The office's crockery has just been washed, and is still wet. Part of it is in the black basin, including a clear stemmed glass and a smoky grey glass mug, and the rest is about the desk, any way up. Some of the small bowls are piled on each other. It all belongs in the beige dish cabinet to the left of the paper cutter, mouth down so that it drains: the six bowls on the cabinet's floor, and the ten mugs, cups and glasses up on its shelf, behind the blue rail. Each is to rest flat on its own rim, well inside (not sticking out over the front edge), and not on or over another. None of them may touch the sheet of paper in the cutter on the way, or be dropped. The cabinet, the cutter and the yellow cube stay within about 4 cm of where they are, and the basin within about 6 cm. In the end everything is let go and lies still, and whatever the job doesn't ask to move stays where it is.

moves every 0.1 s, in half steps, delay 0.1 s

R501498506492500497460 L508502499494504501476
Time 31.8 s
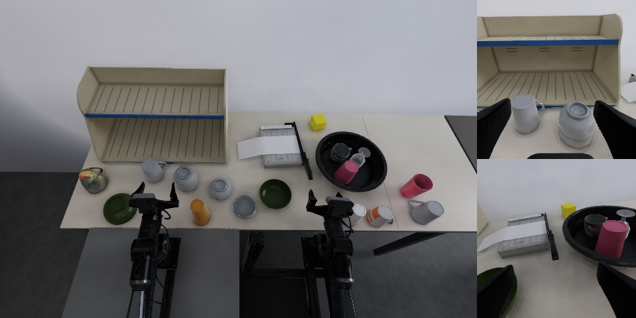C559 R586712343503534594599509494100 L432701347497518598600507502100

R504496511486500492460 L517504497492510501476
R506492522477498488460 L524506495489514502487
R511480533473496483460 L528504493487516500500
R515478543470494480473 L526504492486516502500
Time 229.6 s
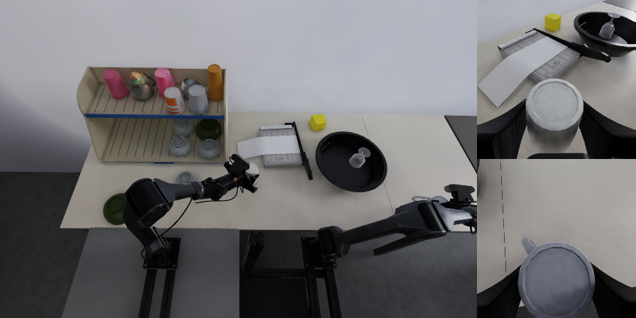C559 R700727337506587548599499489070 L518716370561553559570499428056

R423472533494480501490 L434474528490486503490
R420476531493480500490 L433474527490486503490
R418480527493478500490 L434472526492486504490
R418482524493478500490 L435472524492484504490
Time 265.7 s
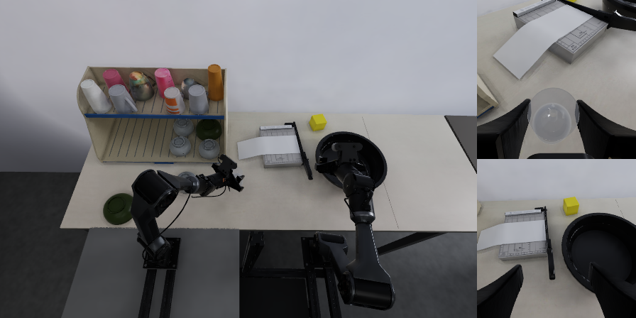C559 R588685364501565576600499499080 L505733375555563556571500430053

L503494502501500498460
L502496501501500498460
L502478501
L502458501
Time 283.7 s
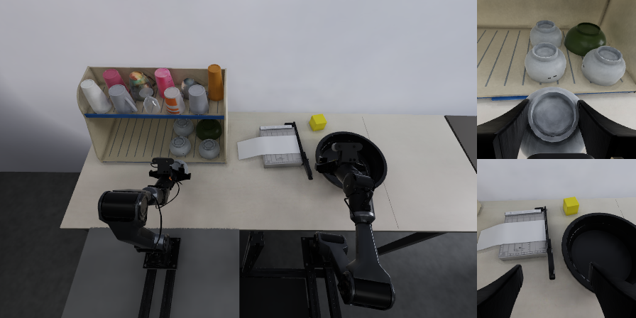C559 R588685364501565576600499499080 L438727381505555583600501493055

L431504539492480504490
L431504539492482504490
L431504539493482502490
L430502540493482502490
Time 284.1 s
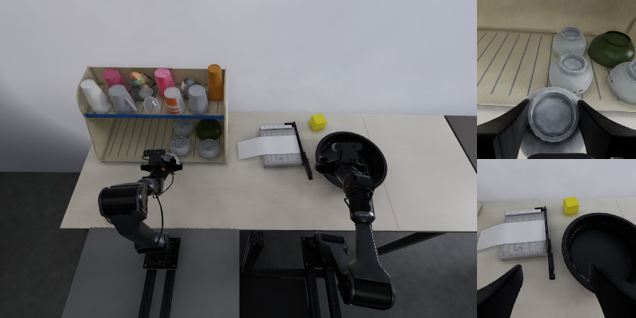C559 R588685364501565576600499499080 L425726390494556583600503505055

L432504542494482501490
L435506544494484501490
L438508546494484498490
L443510547494486498490
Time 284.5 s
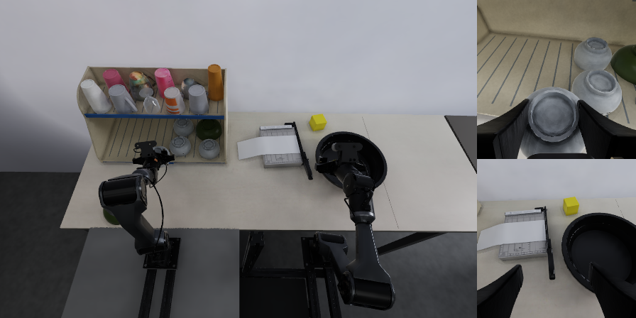C559 R588685364501565576600499499080 L415725398486556582599503515055

L447510548495486496490
L454514546495488496490
L459516542496488495490
L465520537496490495490
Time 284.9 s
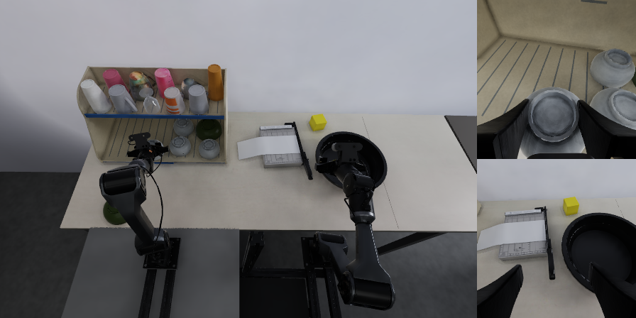C559 R588685364501565576600499499080 L406725407481557580598503521055

L469520532496490495490
L474522525498492496490
L476522522498492496490
L479524519498494496490
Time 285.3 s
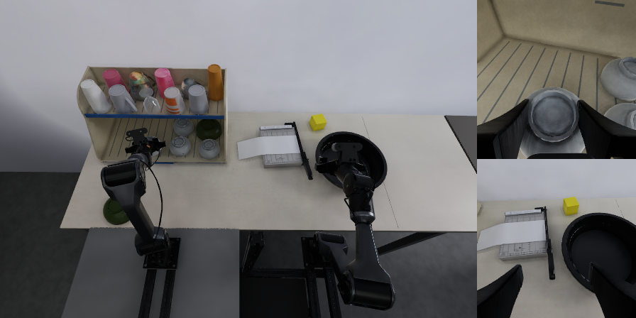C559 R588685364501565576600499499080 L402727413479557580597502524055

L483522517500494497490
L486518512
L491516508
L492514507
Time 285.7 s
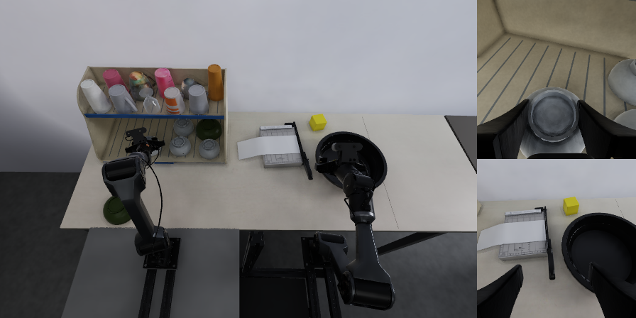C559 R588685364501565576600499499080 L400731416478558579596501527055

L492516507
L492514504
L493514502
L494514501
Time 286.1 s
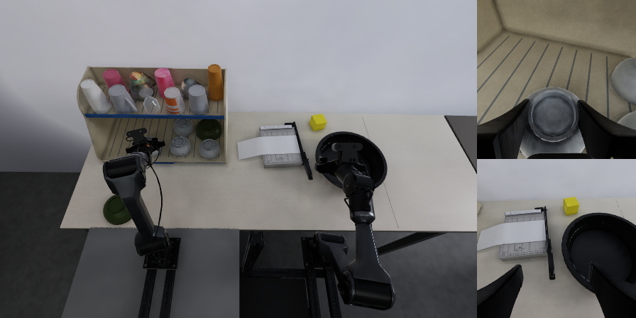C559 R588685364501565576600499499080 L399733417478558579596501527055

L496510502
L494506501
L496502499
L496502499
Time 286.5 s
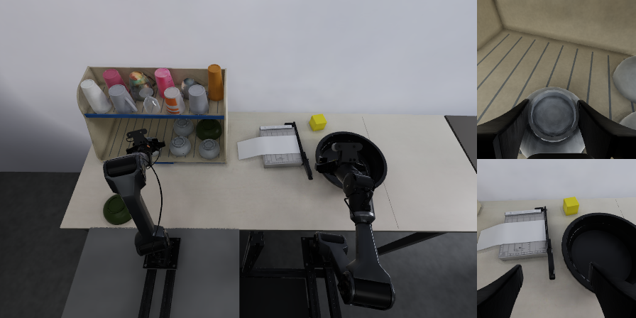C559 R588685364501565576600499499080 L399734417478557579596501527055

L496502499
L497502500
hold
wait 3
L498502499498498499519
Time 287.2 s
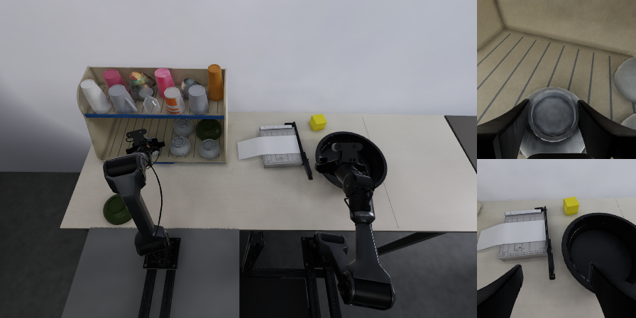C559 R588685364501565576600499499080 L399734417477557579596500528055

L500502500498500499519
L501502498498500499516
L502506494
L502506494
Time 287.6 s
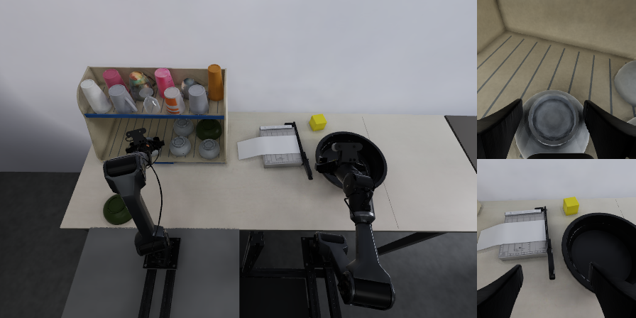C559 R588685364501565576600499499080 L398734418477557579596500528073

L502506494
L502506494
L503492490
L503474482499502502500
L500466473
L495468466
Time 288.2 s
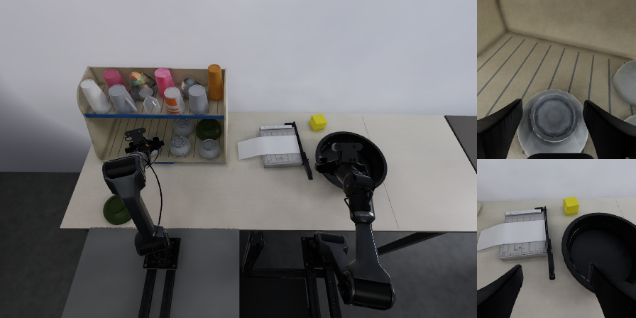C559 R588685364501565576600499499080 L398731416477557579596500528073

L487474450500502503500
L482478437502502504500
L480482426502504504522
L483482425505506504522
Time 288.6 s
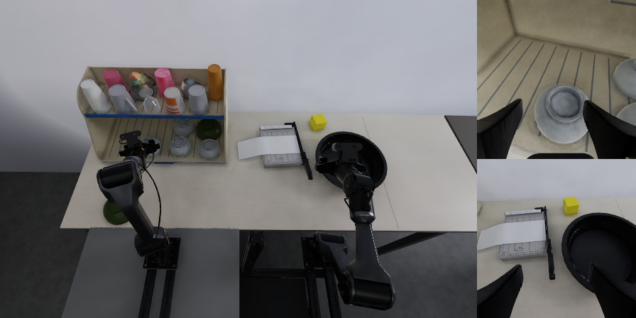C559 R588685364501566576600499499080 L396727408476556579596502527078

L484486424505506504511
L486490425505506504500
L484494424505506504500
L483496425506506502500
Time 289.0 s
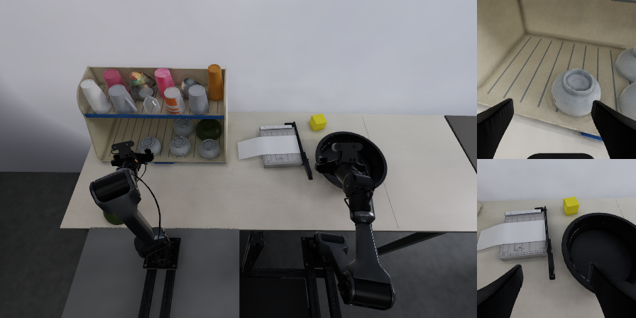C559 R588685364501566576600499499080 L392725395477555580597504525094

L483500425506508499500
L483502425506508499500
L486502425506508499500
L489500424506506499500
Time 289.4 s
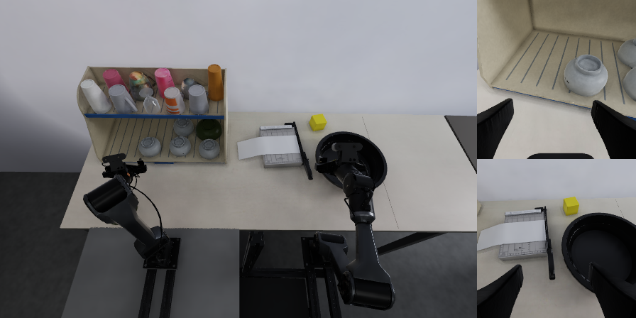C559 R588685364501566576600499499080 L387725382479553582597504523094

L489500424506506499500
L489500424506506499500
L491500424503506500500
L494500424504506498500
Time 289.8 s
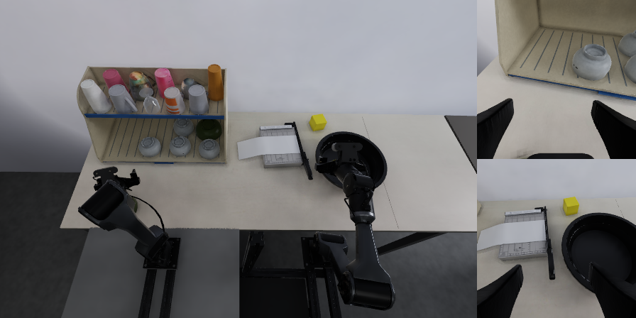C559 R588685364501566576600499499080 L383726368480551583598504521094

L494500424504504498500
L497500423504504498500
L504500451
L505502456502504497500
